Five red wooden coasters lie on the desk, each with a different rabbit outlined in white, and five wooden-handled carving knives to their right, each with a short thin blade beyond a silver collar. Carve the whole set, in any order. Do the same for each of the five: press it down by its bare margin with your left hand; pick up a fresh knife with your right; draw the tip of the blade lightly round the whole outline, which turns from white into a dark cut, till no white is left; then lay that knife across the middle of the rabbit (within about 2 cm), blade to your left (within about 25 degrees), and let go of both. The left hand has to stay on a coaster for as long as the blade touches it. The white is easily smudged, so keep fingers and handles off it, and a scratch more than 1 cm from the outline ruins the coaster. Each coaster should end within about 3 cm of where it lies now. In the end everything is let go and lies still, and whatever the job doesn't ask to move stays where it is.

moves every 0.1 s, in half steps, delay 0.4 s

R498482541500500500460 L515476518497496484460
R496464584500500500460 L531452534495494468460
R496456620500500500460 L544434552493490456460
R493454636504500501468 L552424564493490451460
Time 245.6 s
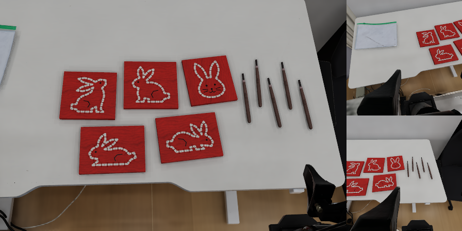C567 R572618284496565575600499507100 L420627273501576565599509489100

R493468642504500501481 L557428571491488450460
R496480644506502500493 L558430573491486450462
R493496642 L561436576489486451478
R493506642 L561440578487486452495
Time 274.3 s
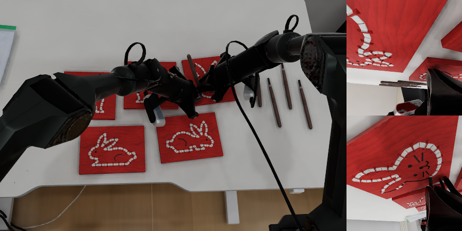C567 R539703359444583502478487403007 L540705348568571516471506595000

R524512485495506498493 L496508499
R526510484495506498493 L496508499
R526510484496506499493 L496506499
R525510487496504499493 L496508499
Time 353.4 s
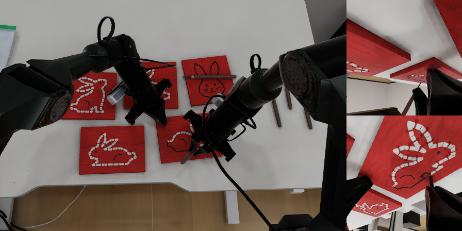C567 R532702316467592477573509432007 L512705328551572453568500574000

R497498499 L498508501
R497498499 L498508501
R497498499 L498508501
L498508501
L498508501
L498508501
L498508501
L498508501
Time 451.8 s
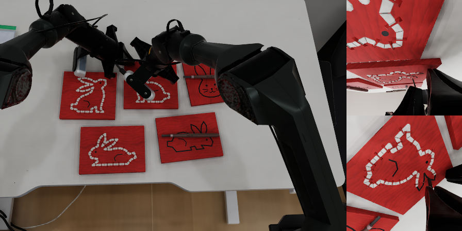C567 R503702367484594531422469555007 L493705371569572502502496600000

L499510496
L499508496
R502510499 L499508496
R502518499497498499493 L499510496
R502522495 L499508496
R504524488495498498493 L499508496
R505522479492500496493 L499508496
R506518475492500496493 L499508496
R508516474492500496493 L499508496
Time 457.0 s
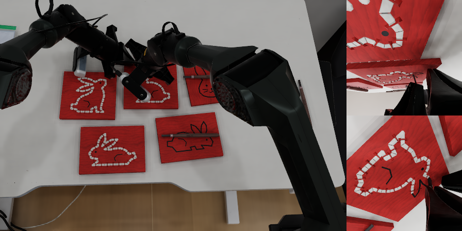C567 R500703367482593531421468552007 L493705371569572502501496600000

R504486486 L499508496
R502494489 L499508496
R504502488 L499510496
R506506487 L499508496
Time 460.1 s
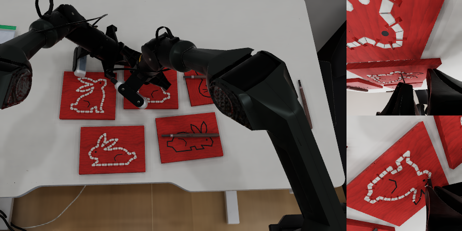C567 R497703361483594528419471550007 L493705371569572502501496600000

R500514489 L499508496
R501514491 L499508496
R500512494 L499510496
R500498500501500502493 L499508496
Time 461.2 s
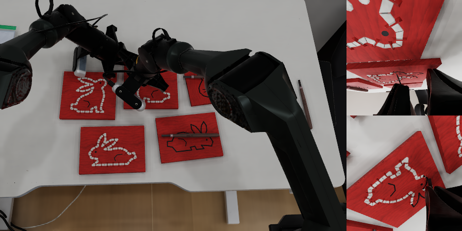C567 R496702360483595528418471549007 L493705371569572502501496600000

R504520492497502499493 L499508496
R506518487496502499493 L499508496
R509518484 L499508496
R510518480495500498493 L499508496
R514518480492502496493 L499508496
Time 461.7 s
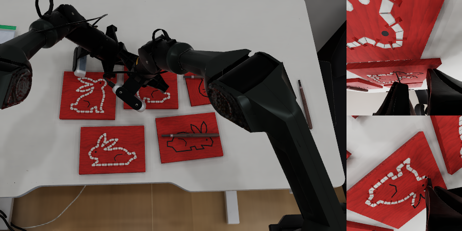C567 R496703359483595527418471549007 L493705371569572502501496600000

R517518481492502496493 L499510496
R521516480492502494493 L499508496
R525516481492504494493 L499508496
R526516482492504494493 L499510496
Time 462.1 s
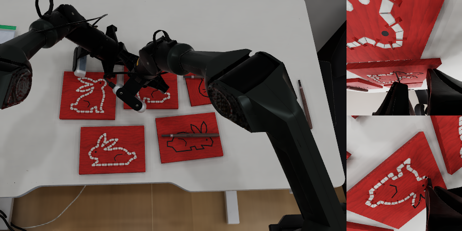C567 R496703359483594528418470549007 L493705371569572502501496600000

R526516484492504494493 L499510496
R523516486492504496493 L499508496
R519516487492502496493 L499508496
R516514490494502496493 L499508496
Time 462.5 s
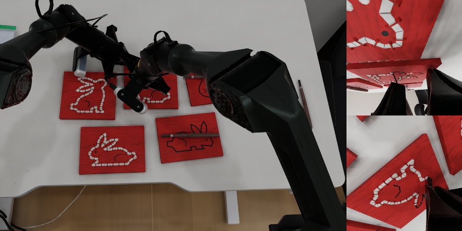C567 R497703358483595527418471549007 L493705371569572502501496600000

R514514493495504498493 L499508496
R511496496497502499493 L499510496
R506480498 L499510496
R506486500 L499510496
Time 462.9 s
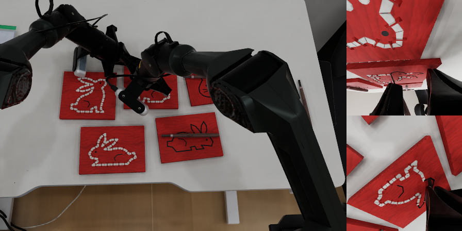C567 R498703357484595526417472549007 L493705371569572502501496600000

R502490506 L499508496
R500496506 L499508496
R501496508 L499510496
R501496508 L499508496
R501496508 L499508496
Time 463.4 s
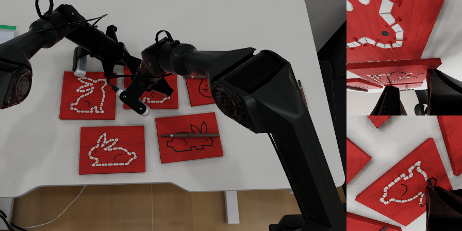C567 R499702355485596524417475550007 L493705371569572502501496600000

R501496508 L499510496
R500496506 L499508496
R500496506 L499508496
R498496507 L499508496
R498496505 L499508496
R497498503 L499508496
L499508496
L499510496
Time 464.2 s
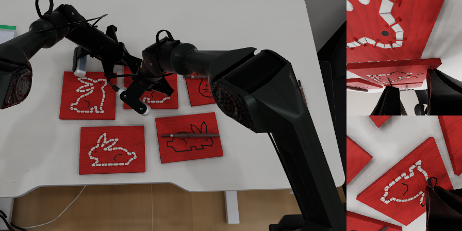C567 R500702356486596524417475550007 L493705371569572502501496600000

L499508496
R500508500 L499508496
R499516498 L499510496
R501520496 L499510496
R501524491 L499510496
R504524482497500497493 L499508496
R508524474494498496493 L499508496
R509522471494498496493 L499510496
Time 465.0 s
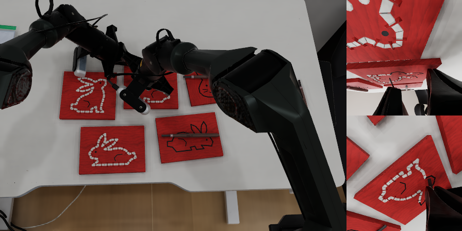C567 R499702356485596525417474550007 L493705371569572502501496600000

R506520470494498496493 L499508496
R505518471494498496493 L499508496
R503518467494496496493 L499508496
R505518466494496494493 L499508496
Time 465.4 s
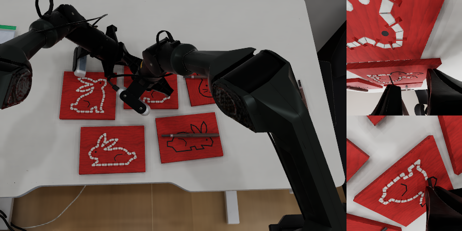C567 R500703356485596525418474550007 L493705371569572502501496600000

R506518468494496494493 L499510496
R510518467492498494493 L499508496
R511518464492498494493 L499508496
R513518466492498494493 L499508496
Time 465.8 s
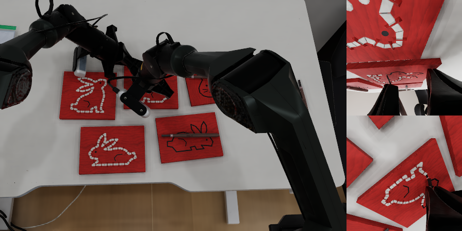C567 R500703355485596525417474550007 L493705371569572502501496600000

R513518466492496494493 L499508496
R512518468494498494493 L499508496
R509518471494498494493 L499510496
R508516476494498496493 L499508496
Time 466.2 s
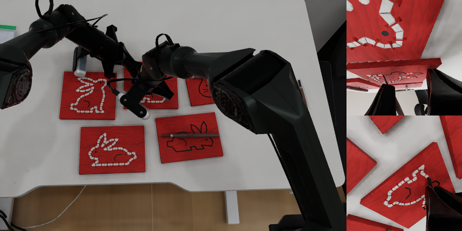C567 R500703353485596524417475550007 L493705371569572502501496600000

R507516478494498496493 L499508496
R503498484497496497493 L499510496
R500482487499498498493 L499508496
R499486490 L499510496
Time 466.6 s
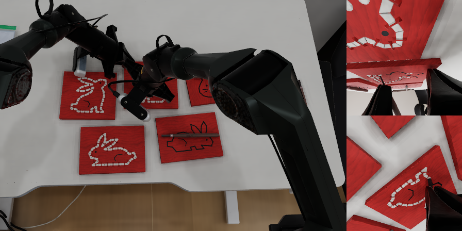C567 R500703352486596523417476550007 L493705371569572502501496600000

R498492494 L499510496
R499506496 L499508496
R501518496499498498493 L499508496
R501522491497498497493 L499508496
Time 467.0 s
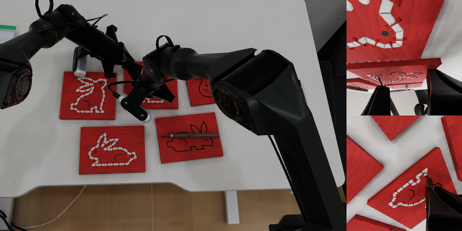C567 R500702351486596522417476550007 L493705371569572502501496600000

R502524487496496495493 L499510496
R498518482497496497493 L499510496
R496512476497494497493 L499508496
R494512477497494497493 L499508496
R496514476497494497493 L499508496
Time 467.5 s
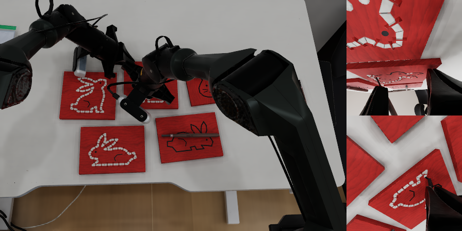C567 R500703350486597522417477550007 L493705371569572502501496600000

R496514476497494497493 L499508496
R498512475496494495493 L499510496
R498512477496494495493 L499510496
R501514478497496497493 L499508496
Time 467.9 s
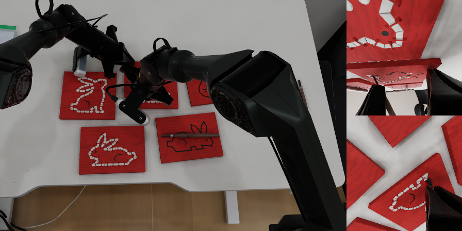C567 R499703349486597521416477549007 L493705371569572502501496600000

R504512486 L499508496
R503510490 L499510496
R504496492499498498493 L499510496
R501482497502498499493 L499508496
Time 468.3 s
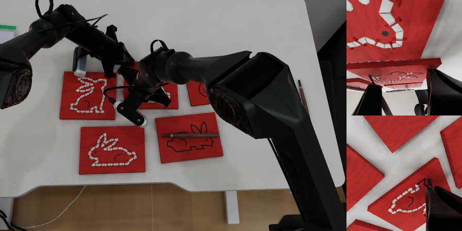C567 R498703348486597521415477548007 L493705371569572502501496600000

R501486497 L499508496
R498492501 L499508496
L499510496
L499510496
L499508496
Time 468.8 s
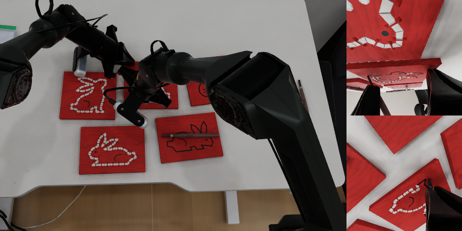C567 R498702347486597521415477548007 L493705371569572502501496600000

L499508496
L499510496
L499508496
L499508496
L499510496
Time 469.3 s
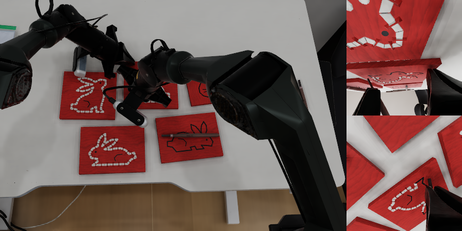C567 R498701348486597521415477547007 L493705371569572502501496600000

L499510496
L499508496
L499508496
L499508496
L499510496
R501508497497500499493 L499510496
R501516496 L499508496
R504520494495500498493 L499508496
R507522495 L499510496
R515518495495502498493 L499508496
R521514495495504498493 L499508496
R523514492494504496493 L499508496
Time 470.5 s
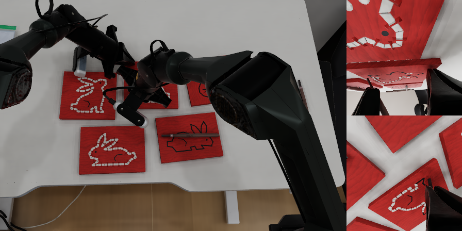C567 R498702347486597521414478547007 L493705371569572502501496600000

R525514491494504496493 L499510496
R526514491494504496493 L499510496
R530514489494504496493 L499508496
R533514492494504496493 L499508496
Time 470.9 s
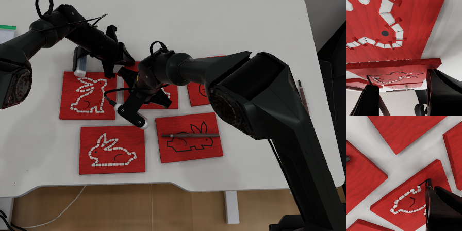C567 R498703347487597520414478547007 L493705371569572502501496600000

R534514494494506496493 L499510496
R528514496494504496493 L499510496
R522514496495504498493 L499508496
R518512498 L499508496
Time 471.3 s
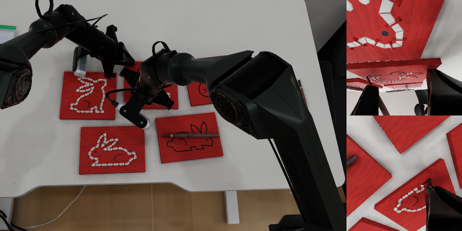C567 R500703346487597520415479548007 L493705371569572502501496600000

R516510498 L499508496
R513488502500502500493 L499508496
R508468504503502501493 L499510496
R505466515503504503493 L499508496
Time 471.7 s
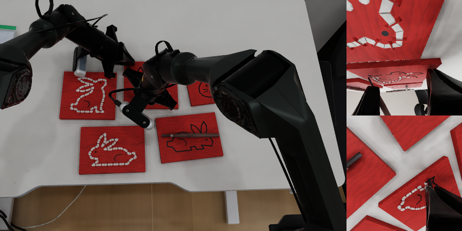C567 R502703346488597519415480549007 L493705371569572502501496600000

R498470530506504506493 L499510496
R499492532506504504493 L499510496
R498508530503504501493 L499508496
R497512522 L499508496
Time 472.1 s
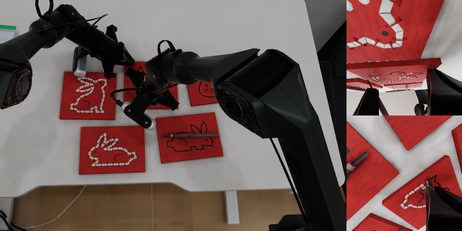C567 R503701346488597519415480549007 L493705371569572502501496600000

R500516513 L499510496
R504522505 L499510496
R502524506 L499510496
R503524503497500499493 L499508496
